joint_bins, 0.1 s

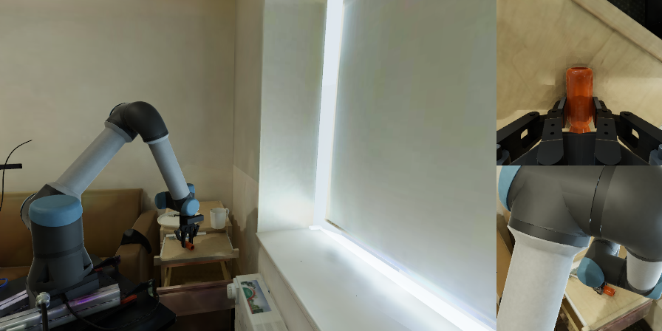R joints -183 -49 115 -156 -90 94, 544 105 -13, 0 1 -100, -99 13 0, 29. Camera -208 -836 540, 79 60 -13, 60 -80 2

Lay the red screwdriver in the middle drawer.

128 128 128 128 128 128 0
